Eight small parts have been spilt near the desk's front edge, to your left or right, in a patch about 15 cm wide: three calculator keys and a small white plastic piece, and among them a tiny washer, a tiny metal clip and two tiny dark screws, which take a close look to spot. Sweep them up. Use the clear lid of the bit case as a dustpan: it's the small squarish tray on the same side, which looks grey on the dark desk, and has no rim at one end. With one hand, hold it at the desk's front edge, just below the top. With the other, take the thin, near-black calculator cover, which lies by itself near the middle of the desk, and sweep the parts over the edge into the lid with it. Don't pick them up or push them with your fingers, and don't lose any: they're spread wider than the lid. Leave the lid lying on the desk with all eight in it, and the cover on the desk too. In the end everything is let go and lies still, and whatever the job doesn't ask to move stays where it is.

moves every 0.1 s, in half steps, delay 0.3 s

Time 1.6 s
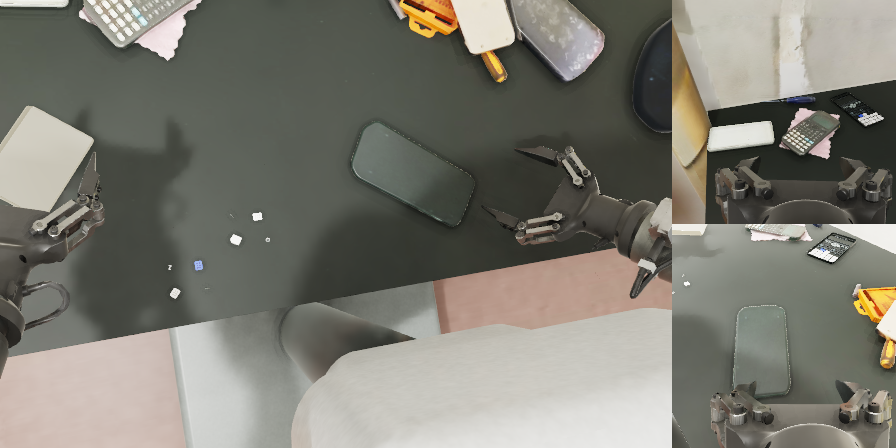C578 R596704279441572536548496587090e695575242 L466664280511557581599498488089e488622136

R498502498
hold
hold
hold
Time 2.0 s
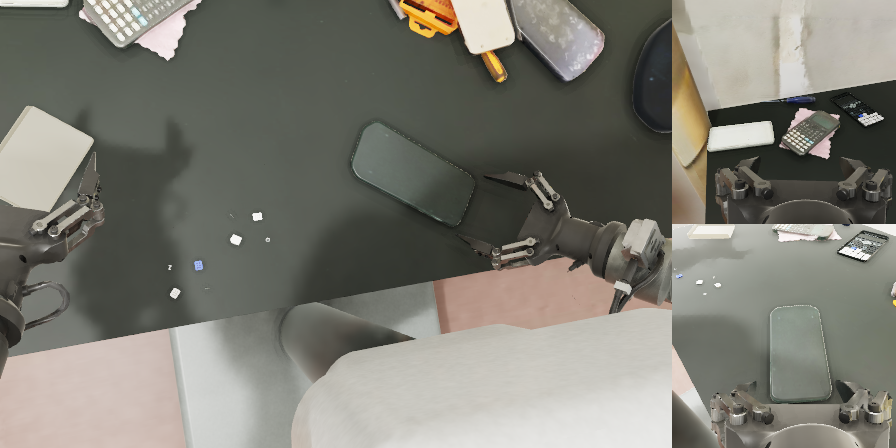C578 R589707272437571531545500589090e694581250 L466664280511557581599498488089e488622136

R497504504 L496506499499508504460
R493508509 L492512499497516506460
R484512514 L478526495492532511460
R477516519500496500500 L469536492492546517465e370448521
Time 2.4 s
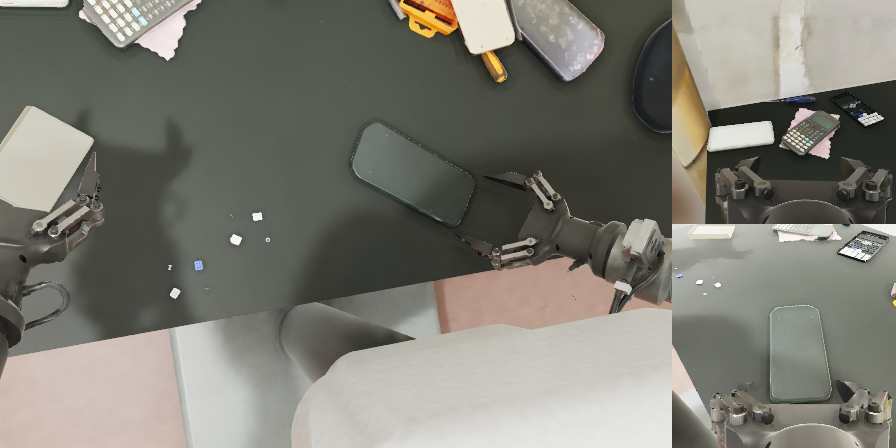C578 R589707272437571532545500589090e693581250 L466664280512557581599498487084e486621136

R475514521 L457548490489554521477e354438537
R477514519 L455554488487560522489
R484514512 L451554489487564524500
R491516509 L451554489487564522500
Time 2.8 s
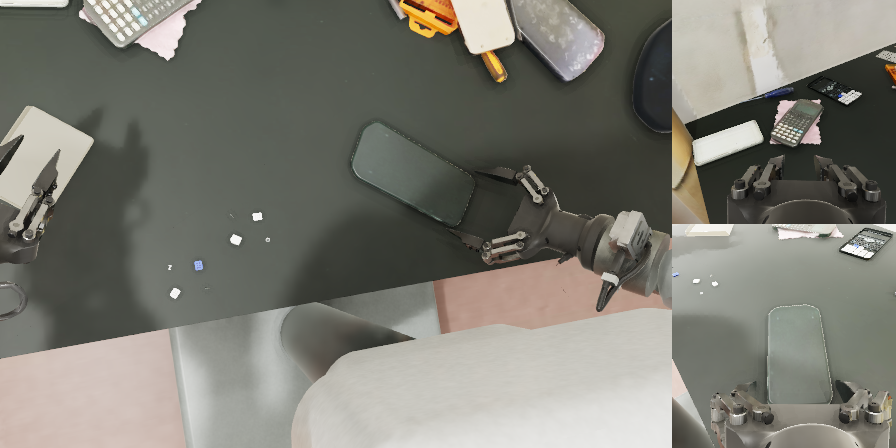C578 R586710274437571531544500590090e692584254 L463669279528562573591506460031e468615140

R496514503 L451554491487562522500
R498512502 L451554489487562522500
R498510500 L453552490487562522500
R500510500 L453552490487562524500
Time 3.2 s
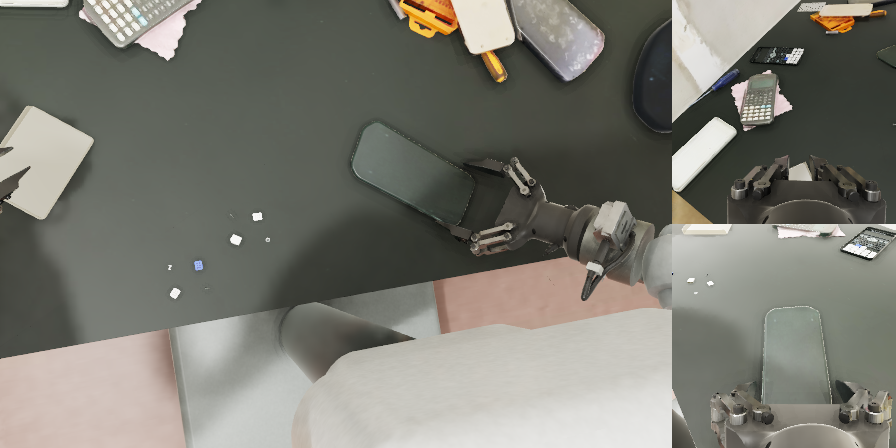C578 R584712277436571530543500590090e690587258 L456679277547574549560514421025e441603155

R500508500 L455552490487564524500
R500508500 L453550490489564523500
R500508500 L452552485487564524500
R500506500 L450554479484564526500
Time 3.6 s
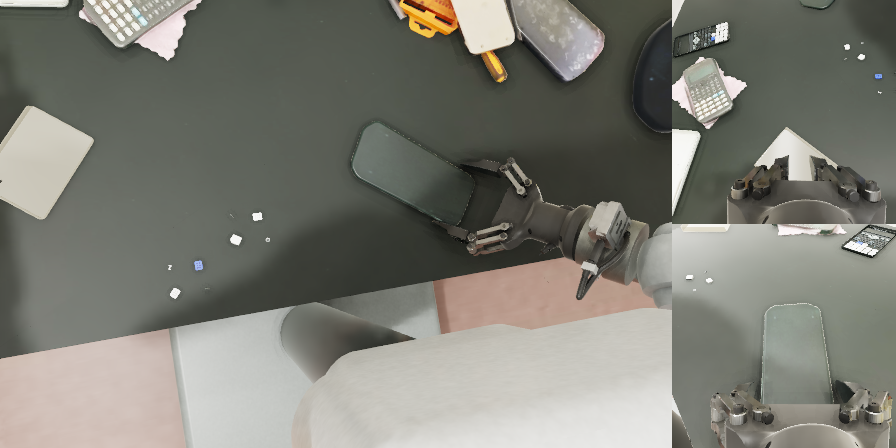C578 R584714277436571530543500590090e689589260 L447689275550585519514514402025e424588180

R500504500 L460550481487554520500
R500504500 L468546486490544517500
R500506500 L481544491493526509500
R500506500 L494542499497510504500
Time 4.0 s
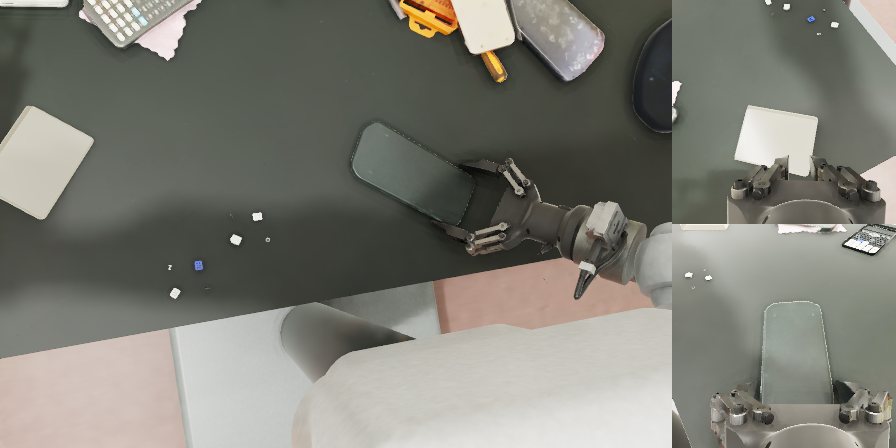C578 R584715277436571530543500590090e689590260 L439699273537593492466505406025e418566213

R500504500 L493526495
L496508497
R502504500 L497500504
R502504500
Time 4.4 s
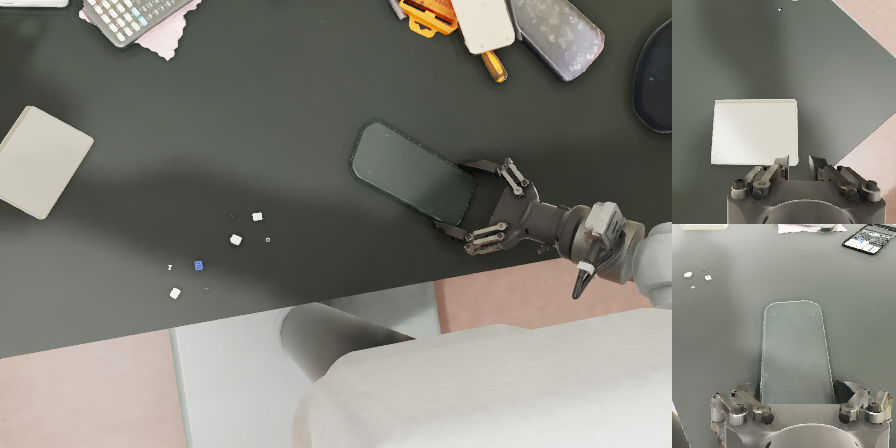C578 R583716277436571531543500590090e689590261 L435708271529594482451499413025e420566227

R502504498
R502504498
R504504499
R504504499
R504504499
R502504498
R502504498
R504502499
R504502499
R506496499 L510510497
R508490497 L519520494
R504492499 L524528489
R498494500 L521532491
R496496499 L513528494
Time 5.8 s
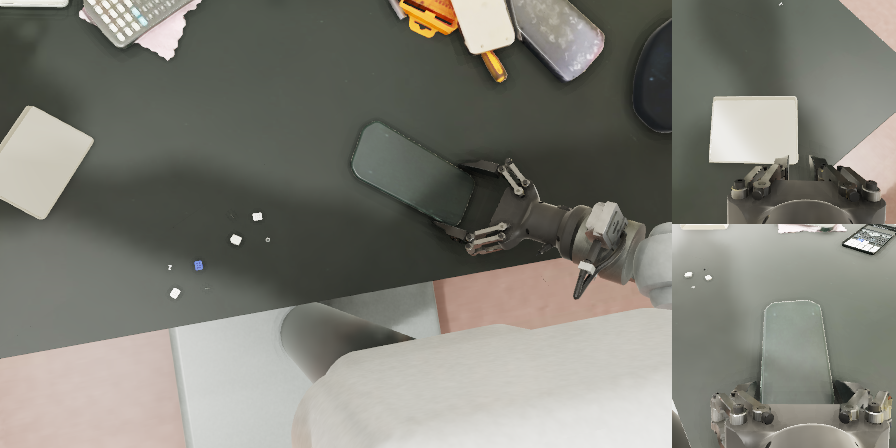C578 R584716277436571530543500590090e689590260 L436709272529594483452499412025e420566228

R496496499 L504522497
R496496499 L498512498
L498504498
hold
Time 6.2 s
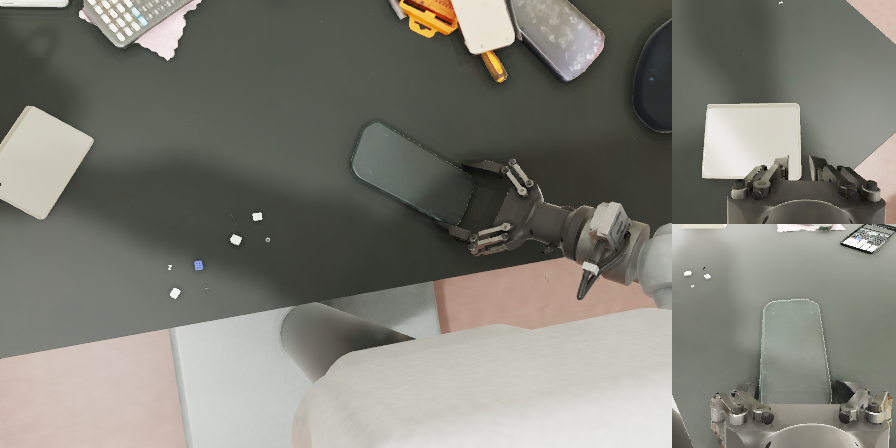C578 R585715276437571531543500590090e689589259 L439715271529594483451499413025e421569231

hold
hold
R500500500500498500460 L500500500500498500475
R500500500500498500460 L500500500500498500475
R502500500500500500460 L500500500500500500486
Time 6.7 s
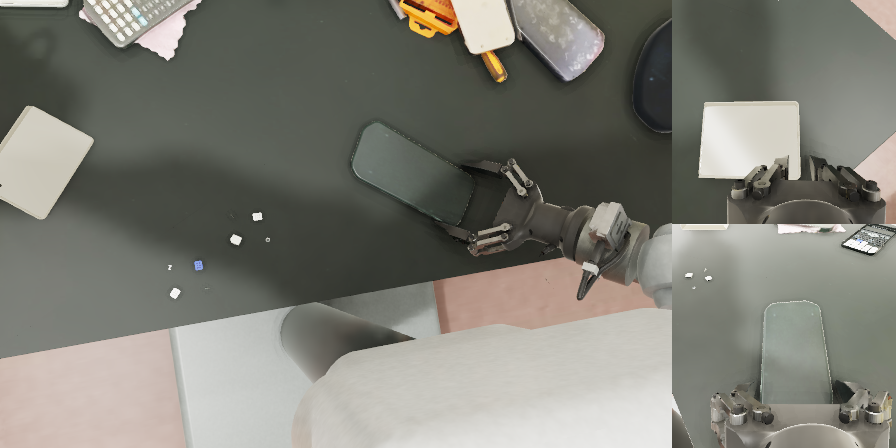C578 R584715276436571530543500590090e689589259 L439716270529594483451499413025e421569232

R502502500500500500460
R502502500500500500460
R500500500500500500460
hold
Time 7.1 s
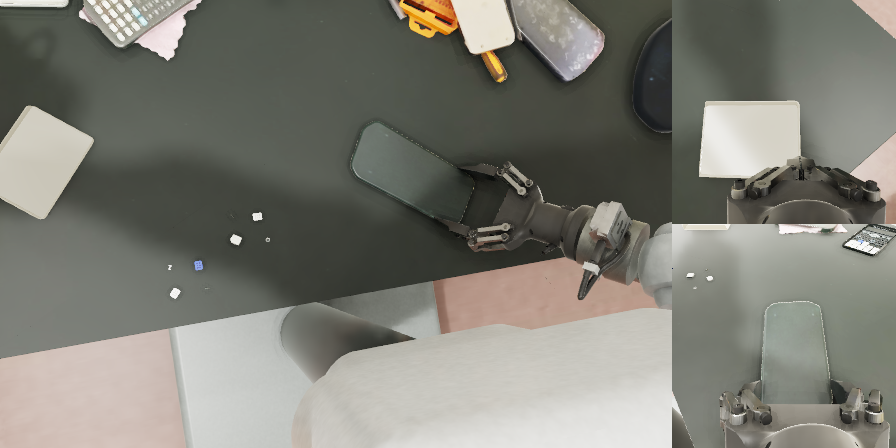C578 R584715276436571530543500590079e689589259 L439716271529594483452499412002e421569232

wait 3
R500486500500498500490 L500482498
R498472500500496500490 L502464498
R486474502502484500490 L523462479500494498499
R475486503502472500490 L542468455500488498499
R460492509502458502490 L569484421500482498499
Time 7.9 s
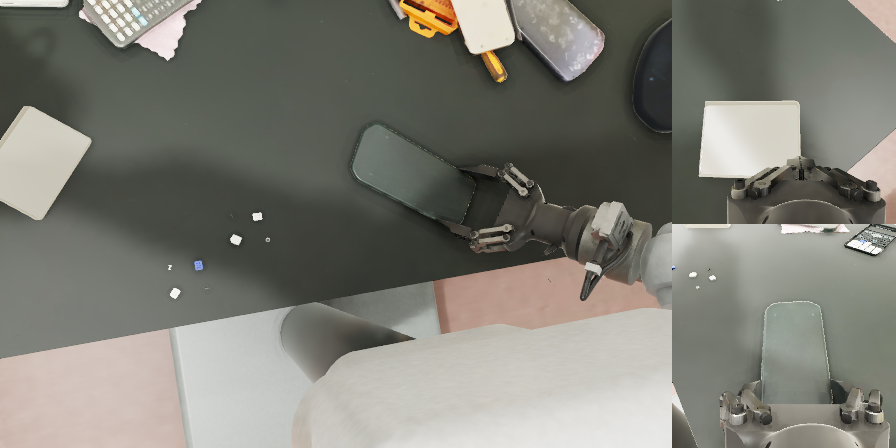C578 R584713276436571529541500591079e690588259 L438714270528594482452498412002e420569229

R454498510502446500490 L587496407503478496499
R446498515504440501490 L603500393503476494499
R440496514504436503490 L607498393504474497499
R438496512504432503490 L618496405507472495499
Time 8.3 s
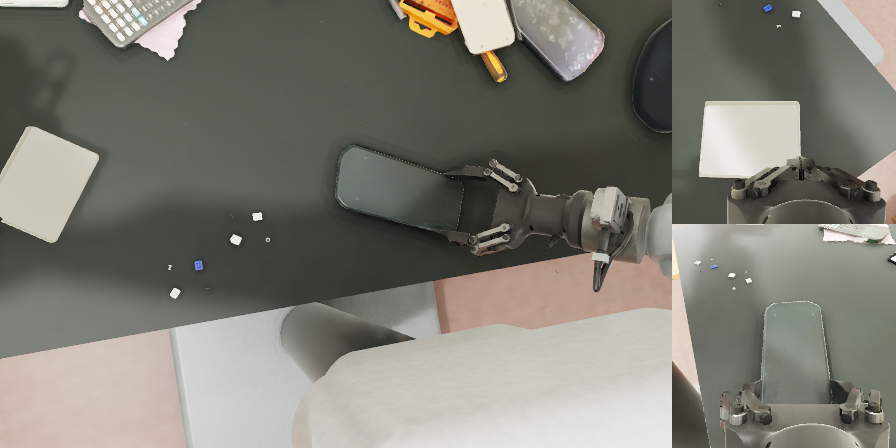C578 R579711272431571510517502599079e690586260 L445709259529595486462498408002e419571208

R436496512506432503490 L608492404507472495499
R434498509506432503490 L601496395504474497499
R433498505504432501490 L600498390503472496499
R433498505502430500490 L600496390503472496499
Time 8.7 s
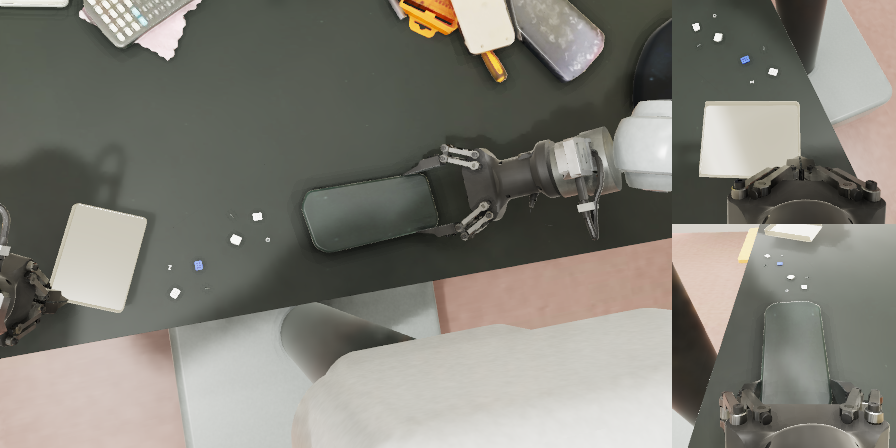C578 R569711271433571478470502595079e681590274 L465710236532595494480500402002e432592164

R431498505502430502490 L598496388502474498499
R431500505504432503490 L593496395500476498499
R429500501504430503490 L587498405501476496499
R431500501502432500490 L563522434506482499499
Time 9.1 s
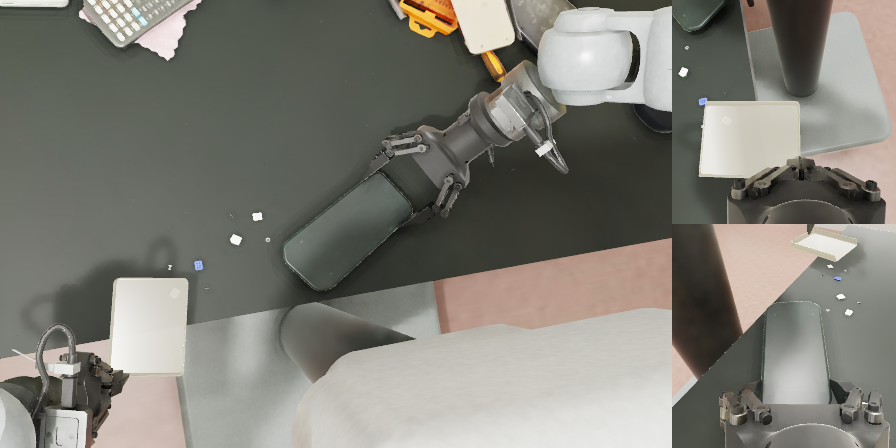C578 R558711270451570448428502570079e661594294 L483711214532595503500503400002e453587139

R431500501502436500490 L542546455512490500499
R440500498502448502490 L519562476514496500499
R450500497502460502490 L508570487514498502499
R470508496500476500490 L499550510512498502499
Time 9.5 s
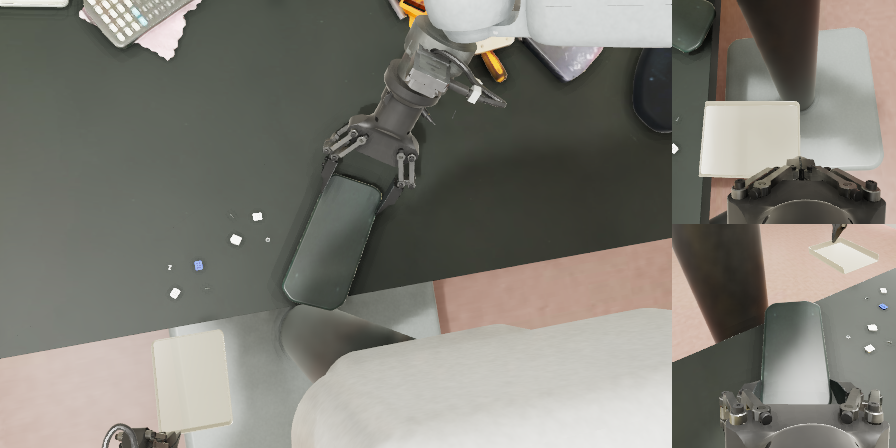C578 R548711270481571432404502528079e632597308 L497714198531594512514508401002e470578128

R478516495500488500490 L500526518
R490512497e489524492 L498510518
R496506497e503518494 L501504508
R494500497 L502500500
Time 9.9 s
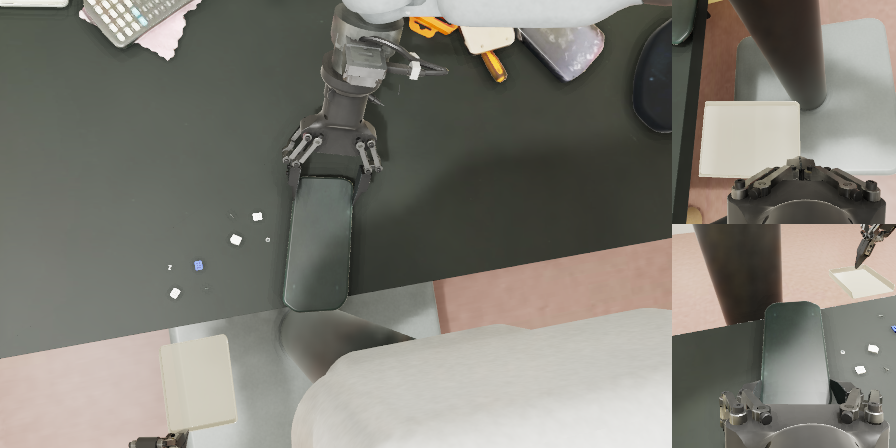C578 R541712270498571430400501503079e613600311 L498725197530593521515517403002e474583126

hold
hold
hold
R494504501 L499500504
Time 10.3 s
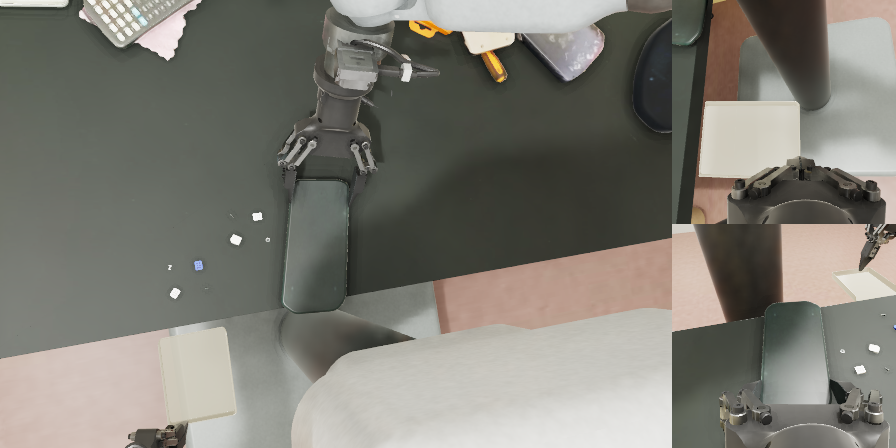C578 R540713270499571430400501502079e611603310 L498726199530593522515517403002e474585127

R494508501 L497500506
R492508501 L497500508
R490508501 L495500509
R478504499500508502490e503516494 L495500509
R466502497500514502490e509516493 L495500509
R456500494500518500490 L497500510
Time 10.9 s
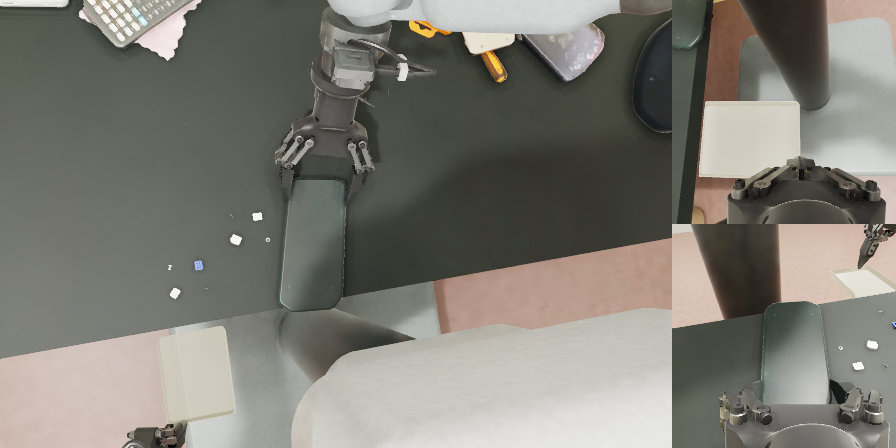C578 R539715270499571430400501502079e611604310 L498726199530593521515517403002e474585127

R450500493500522500490 L497500510
R447500491500522500490 L497500508
R449500491500520500490 L497498506
R449500491500520502490 L499498504
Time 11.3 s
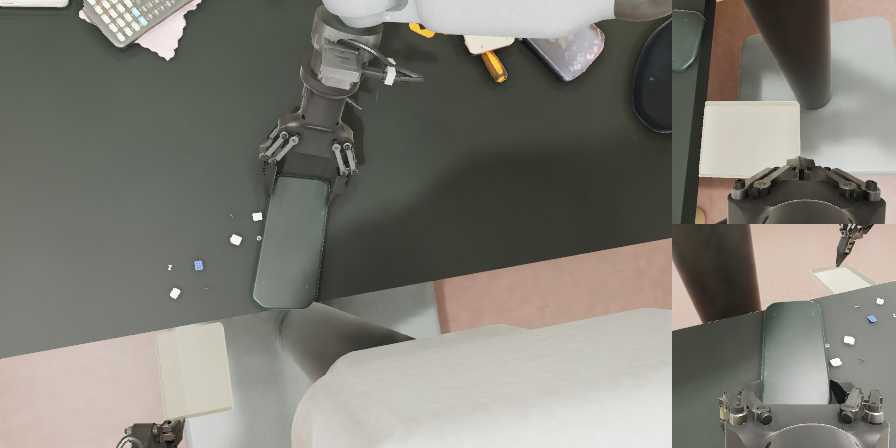C578 R532715270491571431401501513079e611606309 L497726201530593521515517403002e473586127

R447500491500522502490e507524491
R459500490500518500490e508524489
R467500492500514502490
R489484494498506502490
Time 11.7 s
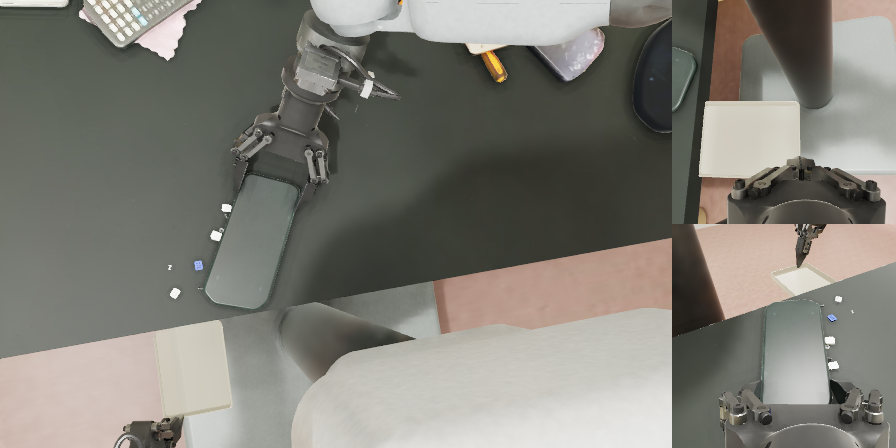C578 R521715270481572433404501529079e611608308 L497726201530593521515517403002e473586127

R509470495
R510472503498514502490
R503480510500526502490
R504492515500542500490
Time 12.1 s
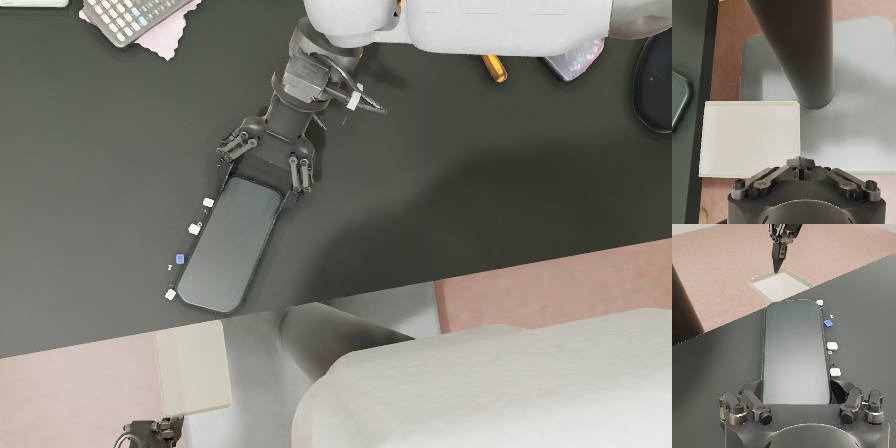C578 R517713268475571435407501536079e614610307 L497726201530593521516517403002e473586127

R502494518500554502490
R508496517498564502490
R508498519498572502490
R508498517498574502490
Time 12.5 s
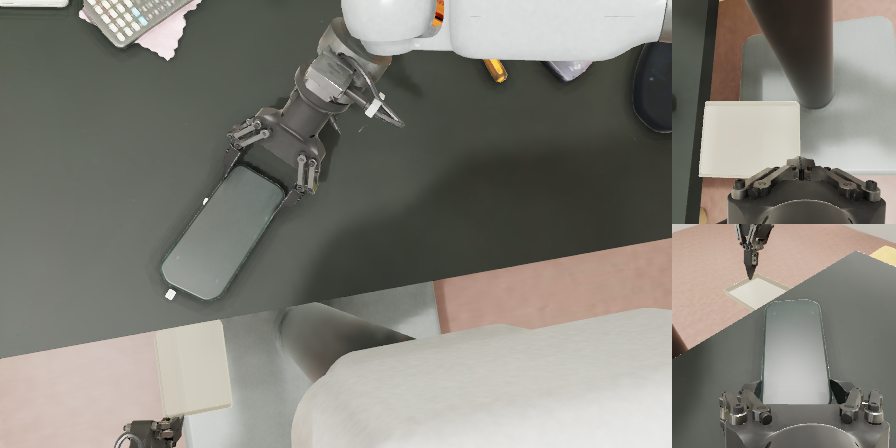C578 R516711272460572443418500557079e626609306 L497726201530593521516517403002e473586127

R508498513496574501490
R507496511496572501490
R505498509496570501490
R504498503496556501490
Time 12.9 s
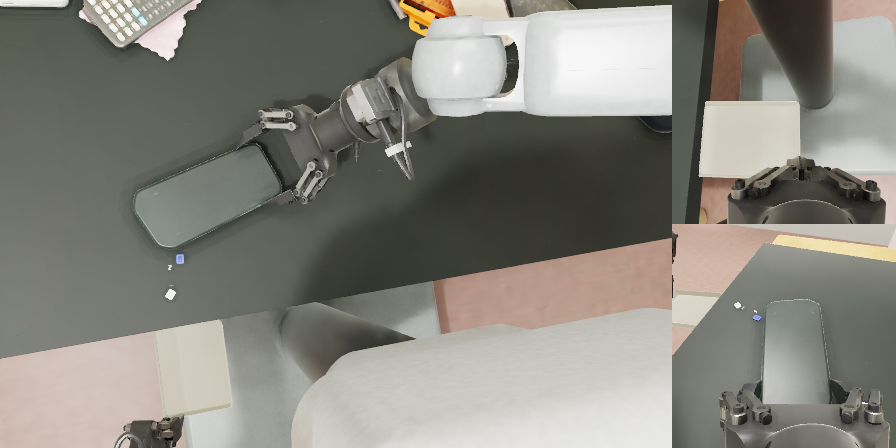C578 R516711278436572472459498591079e645613297 L497726201530593521516517403002e473586127

R503498496496544501490
R498508498498528502490
R497520492498516500490
R497516496498506500490e490508503
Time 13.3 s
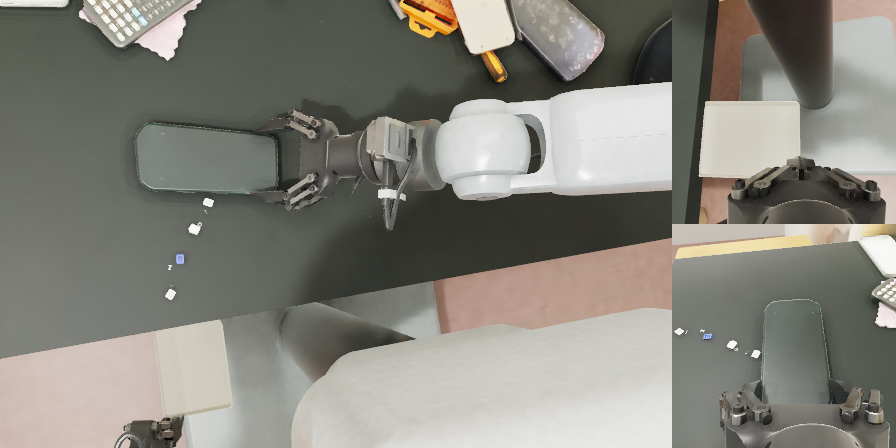C578 R517711283430571504504499600079e655622286 L497726201530593521515517403002e473586127

R497506496e493498509
hold
hold
hold
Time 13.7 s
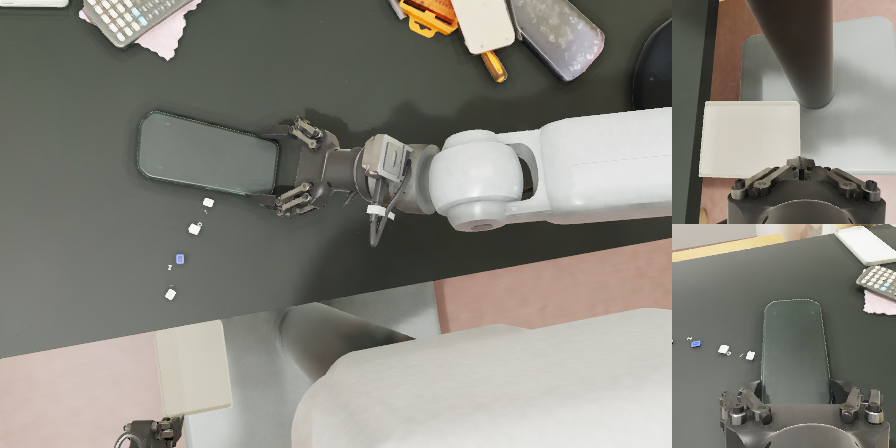C578 R516713282431571510515500599079e655626282 L497726201530593521515517403002e473586127

hold
R498504498 L500500502
R499510494 L499500504
R498510486500500498490
R497510477
R494504457
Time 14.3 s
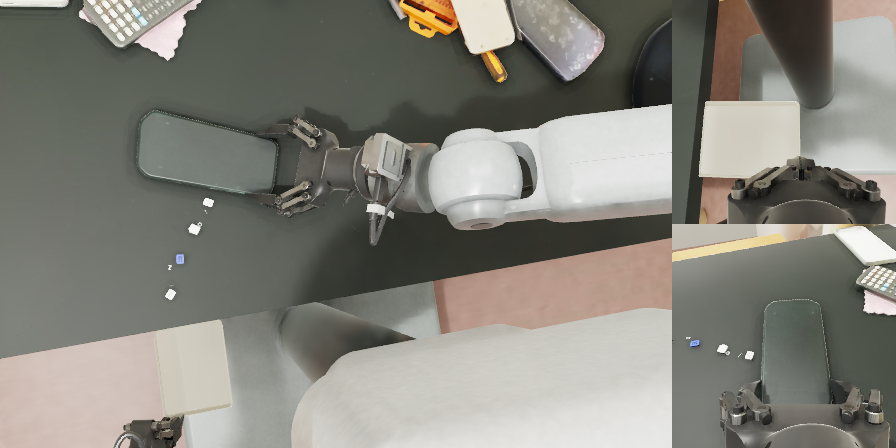C578 R516713282430571510515500599079e654626283 L497726201530593521515517403002e473586127

R492500438
R490502426e482514502
R490500426e479512505
R490500428498488500490
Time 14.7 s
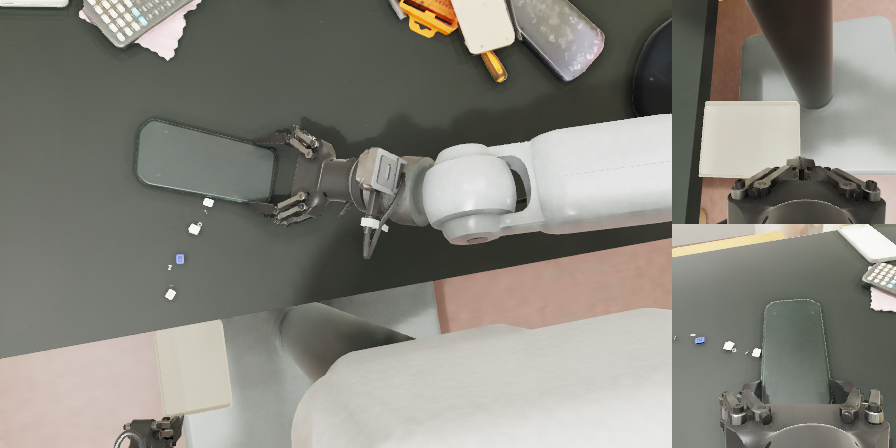C578 R516715278431572512515499599079e653628282 L497726201530593521515517403002e473586127

R487500430498480500490
R488500438500476498490
R488500438500472498490
R492500438500470500490
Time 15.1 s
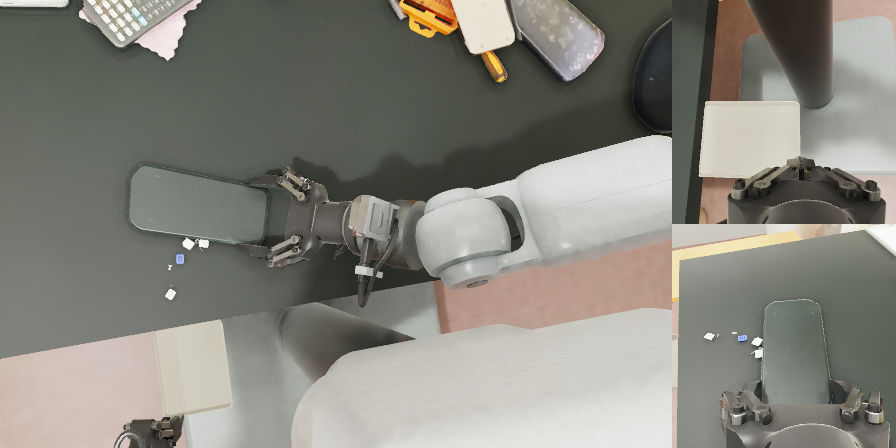C578 R514715265431572508511500599079e649630283 L497726201530593521515517403002e473586127

R494498443500470500490e469478538
R499500447500472500490e466474540
R499498447502470500490
R502500454502474500490
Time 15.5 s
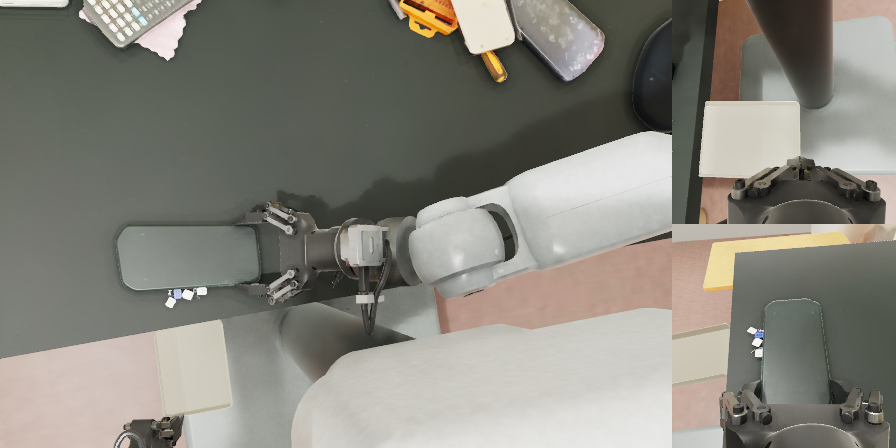C578 R512715251431572493491500600079e645629287 L497726201530593521515517403002e473586127

R503500460502478500490
R504488486502488500490
R503476508e495474520
R516478530e513462520
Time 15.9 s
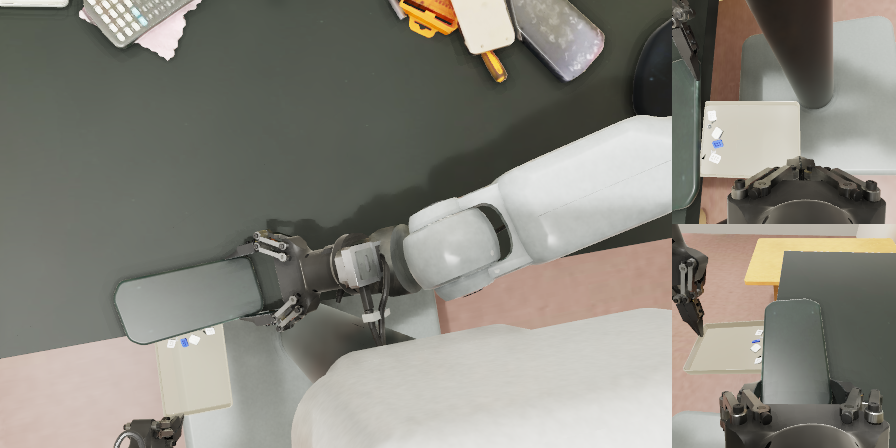C578 R512715241433572480472500596079e640625293 L497726201530593521515517403002e473586127

R533488543
R559498571
R575500591
R588502615502504498490
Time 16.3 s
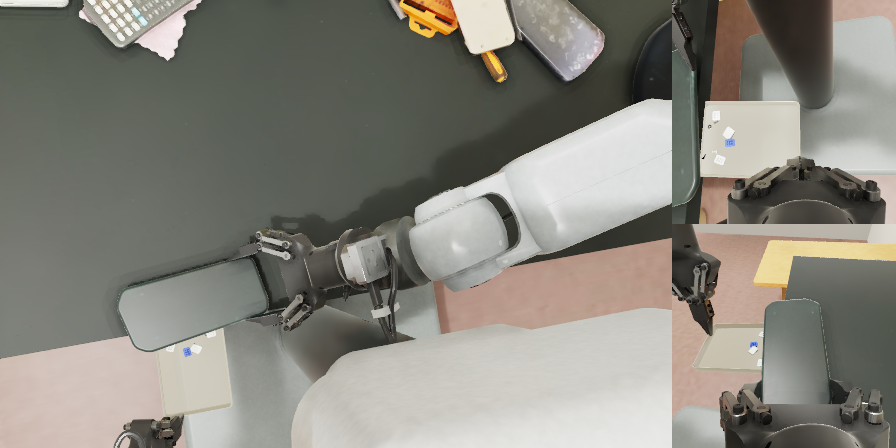C578 R514712243434572478468500595079e641619296 L497726201530593521515517403002e473586127

R596504624502506498490
R598506626502506498490
R596506624502506498490
R579504603502504498490
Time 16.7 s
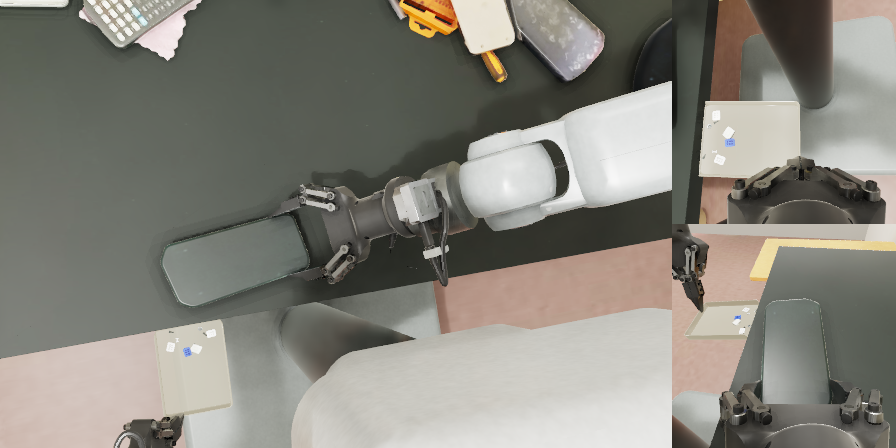C578 R528710259433571476467501594079e654607295 L497726202530593521515517403001e473586127

R565504583
R539512552
R524524533
R511516510
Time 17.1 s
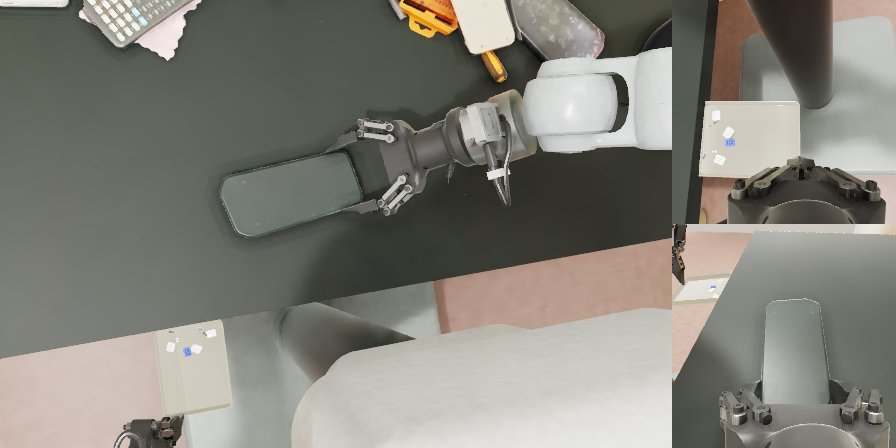C578 R544711279433571477469501595079e665597291 L497726202530593521515517403001e473586127

R506508499
R501502496
R501502496
R501502496
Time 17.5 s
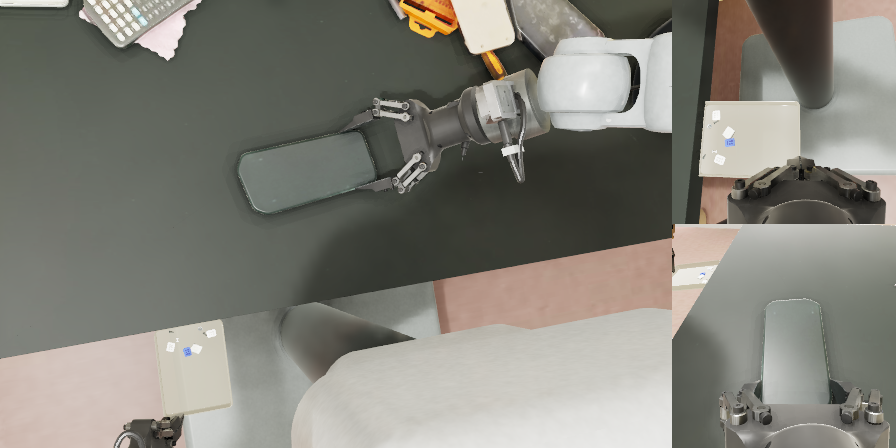C578 R549713285433571479470500595079e666596290 L497726202530593521515517403001e473586127

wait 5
R500502500 L502504488506500501499
R500504500 L503508476512500502499
R502506500 L504496468506500501499
R502506500 L503482462
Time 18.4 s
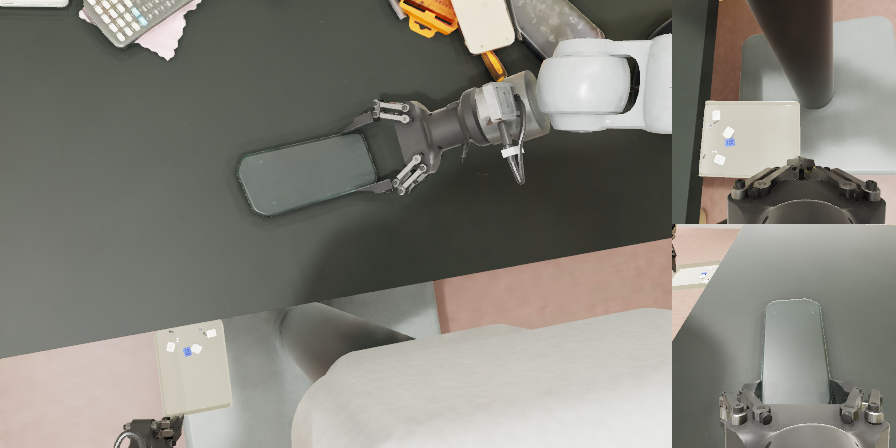C578 R549714285433571478469500595079e666596290 L497726202530593522515518403001e473586127

L501456474494500501499
L502436484490500499499
L499440506488500498499
L493452523490502501499
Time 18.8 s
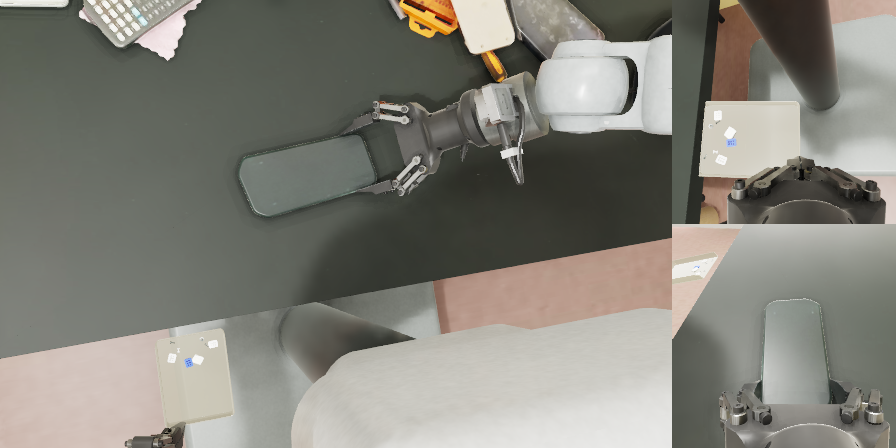C578 R549714284433571478469500595079e666596290 L497722199530592527515523404001e474580126

L487476553492502499499
L482496570492502499499
L477506596492502501499
L478506606490502501499
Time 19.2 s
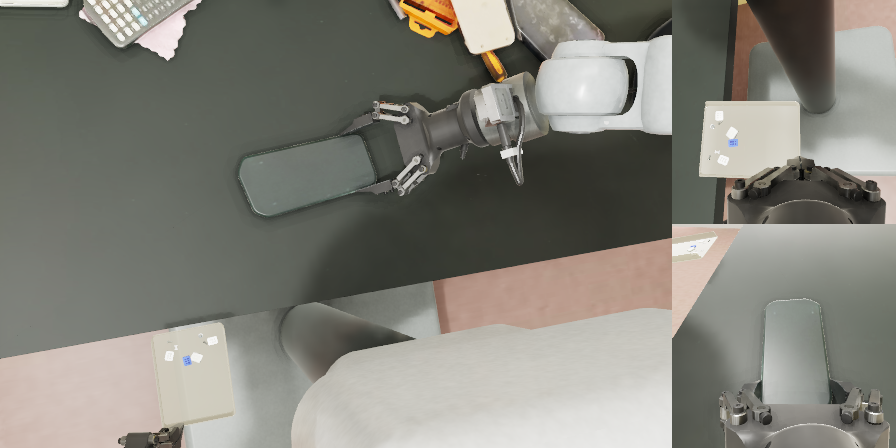C578 R549715284433571478469500595079e666596290 L497712203531593521516517403001e471575127

L477504612492502499499
L475506610494502499499e442610575
L476510586492500501499
L480510570492500501499
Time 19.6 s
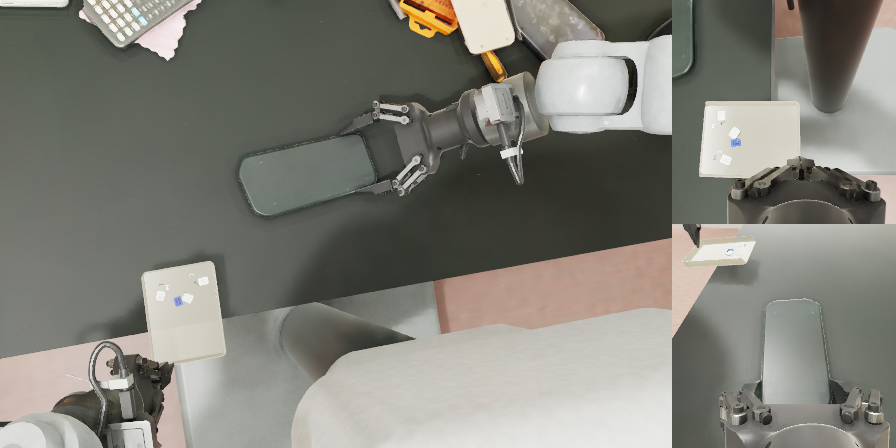C578 R549715284433571478469500595079e666596290 L493711223532594516516511402001e460594135

L486516541488500498499
L489522519484500498499
L492524501486500500499
L493520495490500501499
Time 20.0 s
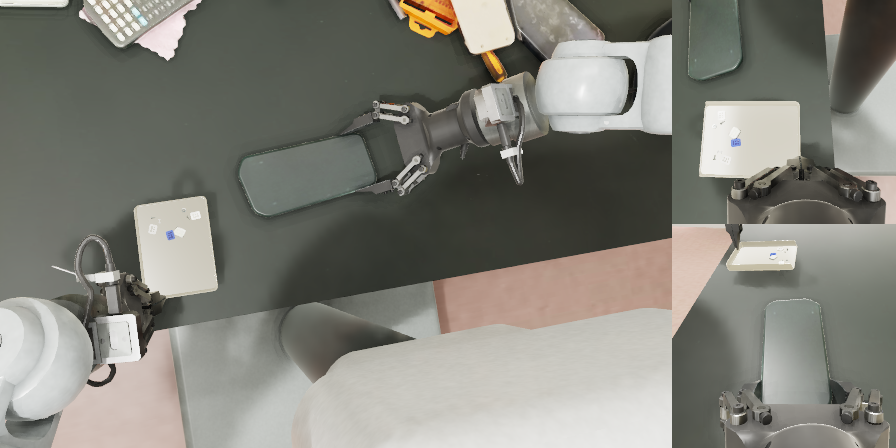C578 R549715284433571478469500595079e666596290 L490712241533594511516507401002e451611149

L496514487494500499499
L496510487
L496508487
L498506488
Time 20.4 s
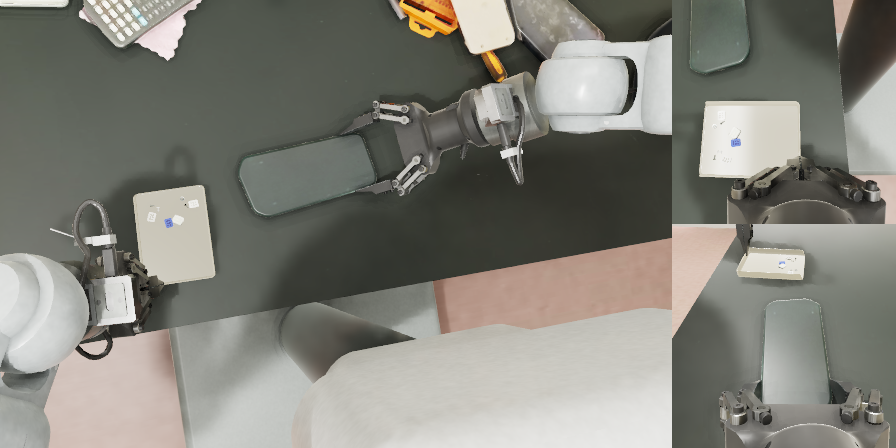C578 R549715284433571478469500595079e666596290 L490715244534594506515501401002e447616156

L498506488
L497506490
L497506490
L497506490
L498506488
L498506488
L497504490
L497504492
L497504492
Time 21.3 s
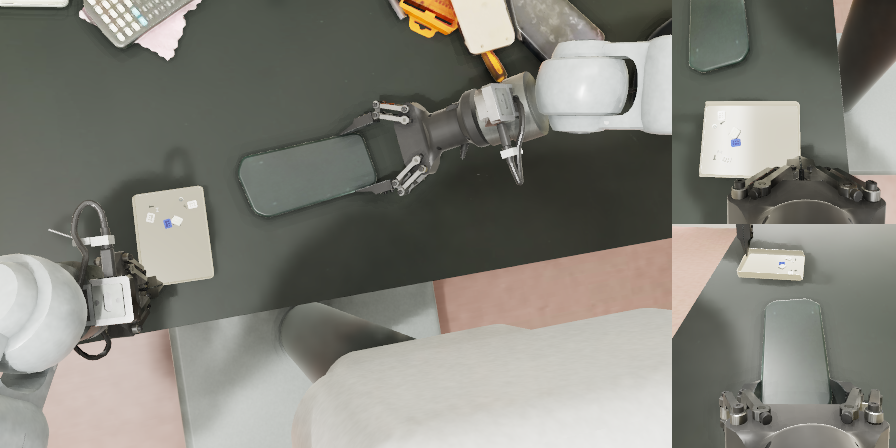C578 R549715284433571478469500595079e666596290 L489715244534594506515500401002e447616156

L499504492
L499504492
L499504492
L499504492
L499504492
L499504494
L499504496
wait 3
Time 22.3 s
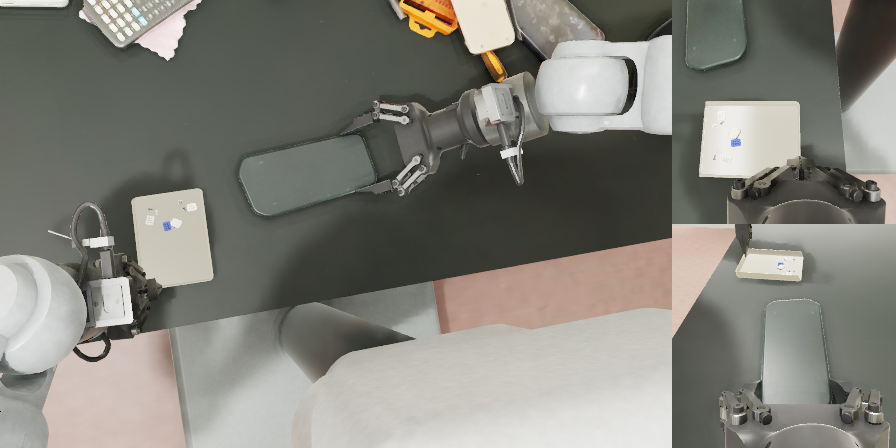C578 R549715284433571478469500595079e666596290 L489715243534594505516499401002e447616156

hold
R500498500500502500514 L500498500500500500514
R500498500500502500512 L500498500500500500513
R500484498500500500510 L500484500500500500510
R500472498 L500470500
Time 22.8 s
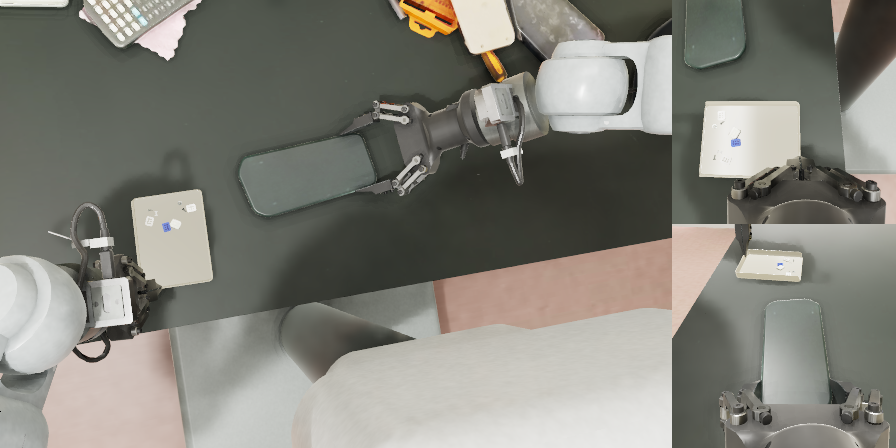C578 R549715285433571479470500595079e666596290 L489716242534594505516499401002e447616156

R507456505 L490458501
R517450508 L480452499
R528442516 L468446500e479456493
R536436517 L462440497e479450491
